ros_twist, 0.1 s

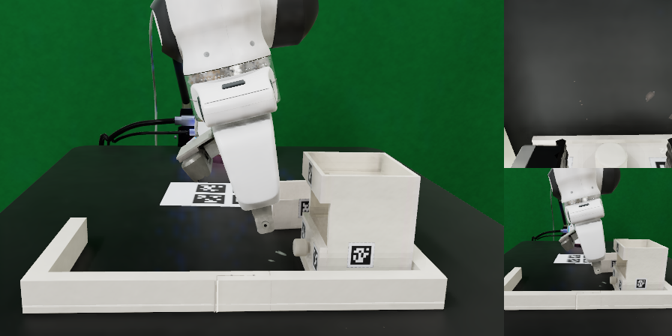R 573 -4 67, 2 24 -97, -100 5 0, 39. Camera 1107 -76 242, -97 11 -23, 10 99 3

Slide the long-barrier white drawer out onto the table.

twist: {linear: {x: -0.001, y: 0.005, z: 0.001}, angular: {x: 0.00, y: 0.00, z: 0.00}}
gripper: {position: 0.040}
